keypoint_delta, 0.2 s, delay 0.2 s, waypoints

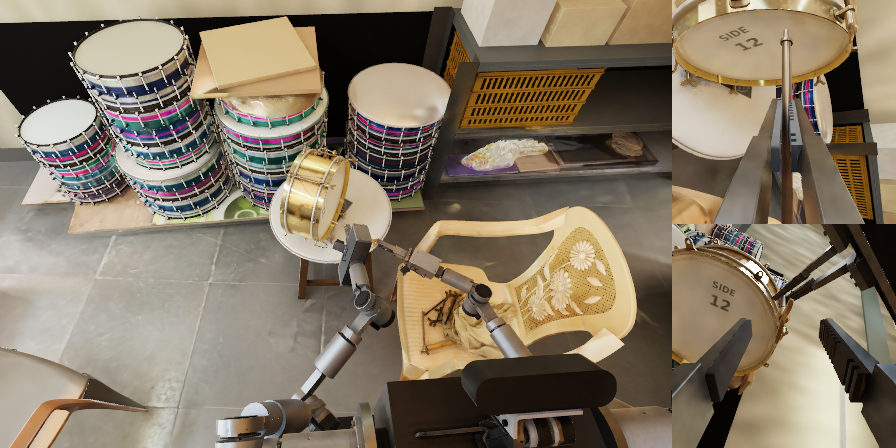R 142 954 611, -87 -3 49, -17 -91 -37, 44. L 42 953 665, -10 36 93, 25 -89 38, 5. Camera 1328, 1 81 58, 100 -1 0

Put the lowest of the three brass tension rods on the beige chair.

R536453478507498513492505488 L494500501498506498500498501
